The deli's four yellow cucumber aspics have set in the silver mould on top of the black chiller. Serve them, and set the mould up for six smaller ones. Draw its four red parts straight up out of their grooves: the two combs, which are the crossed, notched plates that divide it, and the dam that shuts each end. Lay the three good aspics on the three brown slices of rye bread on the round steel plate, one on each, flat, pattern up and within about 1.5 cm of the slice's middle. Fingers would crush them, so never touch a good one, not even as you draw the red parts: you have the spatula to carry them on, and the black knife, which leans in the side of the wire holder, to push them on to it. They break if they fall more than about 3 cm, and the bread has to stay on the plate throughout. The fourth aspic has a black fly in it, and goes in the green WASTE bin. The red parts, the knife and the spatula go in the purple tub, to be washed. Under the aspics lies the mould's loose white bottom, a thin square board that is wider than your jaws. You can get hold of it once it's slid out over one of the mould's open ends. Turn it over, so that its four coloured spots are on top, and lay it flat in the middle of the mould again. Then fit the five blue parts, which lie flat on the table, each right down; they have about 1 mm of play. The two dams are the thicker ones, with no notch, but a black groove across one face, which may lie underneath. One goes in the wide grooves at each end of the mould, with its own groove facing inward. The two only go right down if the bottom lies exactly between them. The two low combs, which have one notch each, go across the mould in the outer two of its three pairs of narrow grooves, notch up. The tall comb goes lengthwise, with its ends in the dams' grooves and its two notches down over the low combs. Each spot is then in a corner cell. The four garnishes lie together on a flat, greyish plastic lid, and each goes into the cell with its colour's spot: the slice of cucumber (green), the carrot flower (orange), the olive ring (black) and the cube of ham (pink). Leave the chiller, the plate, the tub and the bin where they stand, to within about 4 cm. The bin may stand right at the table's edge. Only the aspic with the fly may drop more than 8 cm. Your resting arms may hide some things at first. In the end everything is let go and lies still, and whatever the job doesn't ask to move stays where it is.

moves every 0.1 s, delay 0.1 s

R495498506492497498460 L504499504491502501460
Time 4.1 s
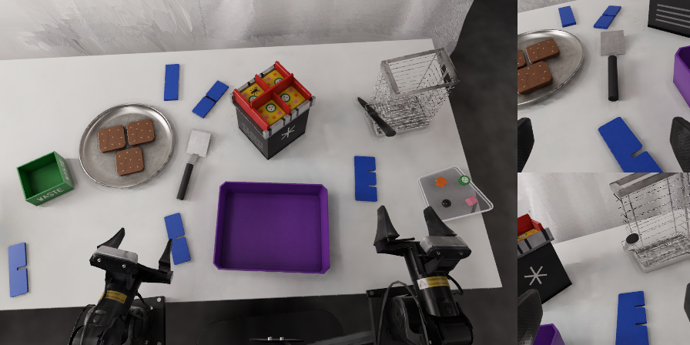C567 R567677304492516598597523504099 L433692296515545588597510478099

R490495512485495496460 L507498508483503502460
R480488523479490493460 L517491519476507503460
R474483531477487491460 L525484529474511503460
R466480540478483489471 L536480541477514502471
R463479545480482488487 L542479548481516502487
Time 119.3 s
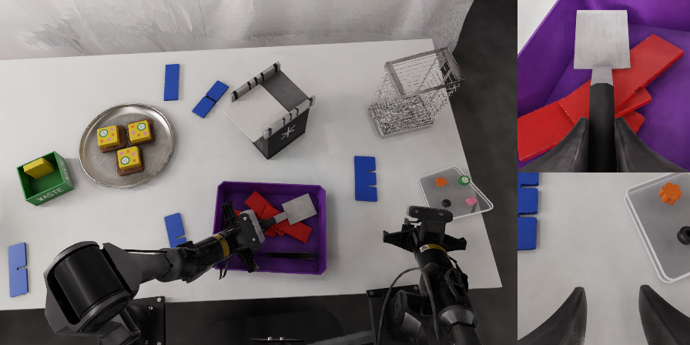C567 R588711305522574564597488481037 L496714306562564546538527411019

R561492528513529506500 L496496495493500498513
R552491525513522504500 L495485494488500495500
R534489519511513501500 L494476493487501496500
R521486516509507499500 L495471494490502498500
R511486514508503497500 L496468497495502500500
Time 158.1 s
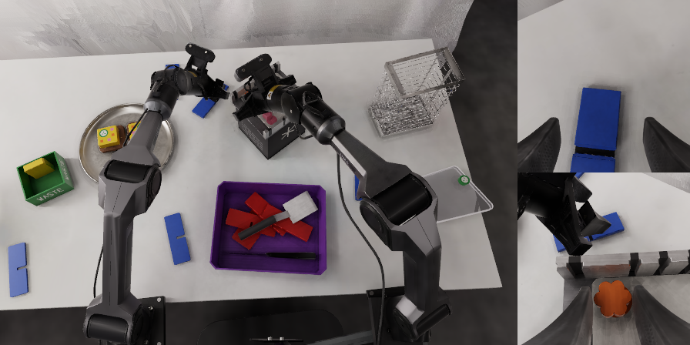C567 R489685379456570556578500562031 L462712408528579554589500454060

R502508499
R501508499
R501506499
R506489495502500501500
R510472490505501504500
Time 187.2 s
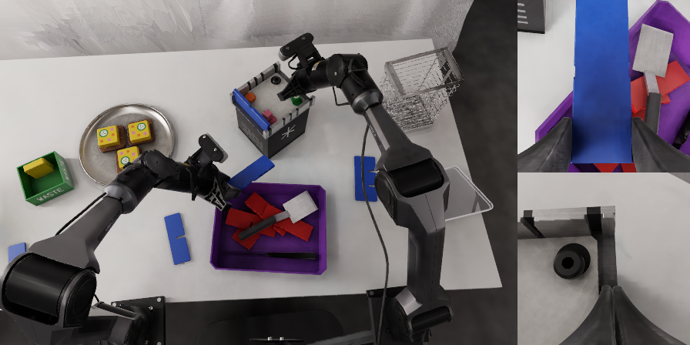C567 R515689391462580547578500563000 L481694322561578512553471420042

L542487465505519488490
L535489471504516489490
R498500499 L522493481502510493490
R497500497 L512496488500505496490
R494499495 L505499493498502497490
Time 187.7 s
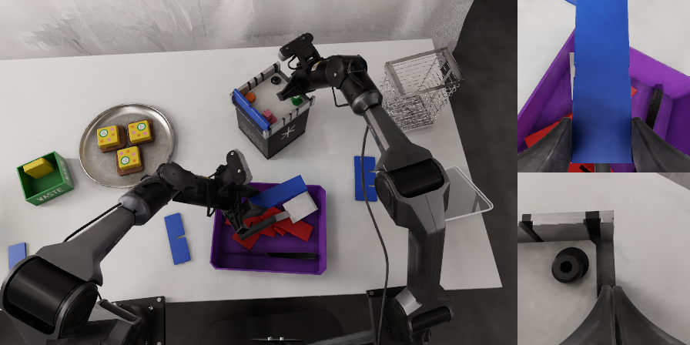C567 R515689392462579549578499563000 L495690312572570504530474408042

R492498494 L503499494498501498490
R492498493 L503499495498501498490
R490498492 L503500495498501498490
R492498493 L502499495
R494497495 L502500496
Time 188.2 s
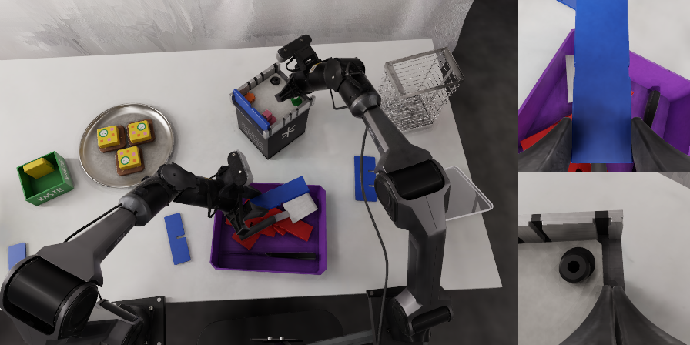C567 R514689391462578549578499562000 L496690312572569503530473408042

R500490498 L501500497
R504483501
R504468500503500502500
R503454501507500504500
R508452487512500500526
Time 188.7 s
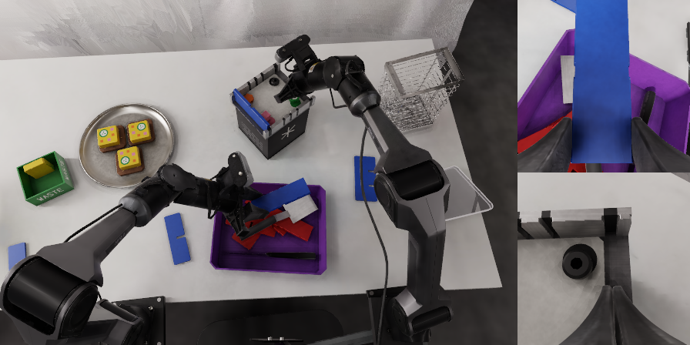C567 R513689389462580547577500563000 L496690311573568502528472408042

R511451472515498495526
R514461454520494487518
R517471443523490480500
R515477438526486477500
R515478438528483478500
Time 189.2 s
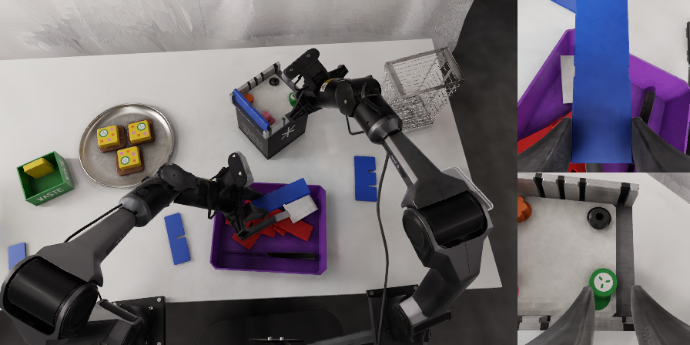C567 R520678372469576557571479567026 L496690310573568502528472408042

R513478442529481480500
R511479444530479482500
R509480446531478485500
R506481447531476487500
R503482449531475488500
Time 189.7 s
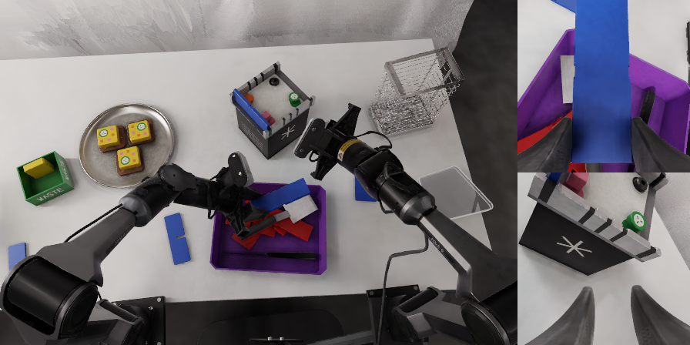C567 R528676347470562572541440569026 L496690310573568502528472408042

R501482449530475489500
R500483450530475491500
R499485450530475493500
R496487449529475494500
R495489448529475494500
